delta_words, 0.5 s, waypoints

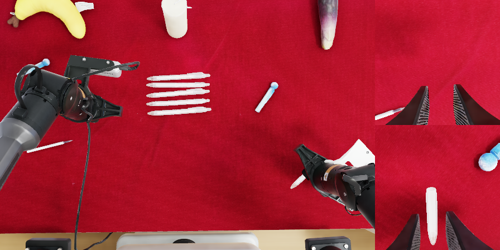R 277 806 -70, 0 100 -1, 67 -1 -75, 21. L -215 775 69, -1 100 -4, 99 0 -13, 20. Camera 853, -1 100 5, 100 1 0

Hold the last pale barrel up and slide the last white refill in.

R right 0 open 1 L left 58 down 1 near 15 tipaway 1 ccw 38 tipleft 1 open 1
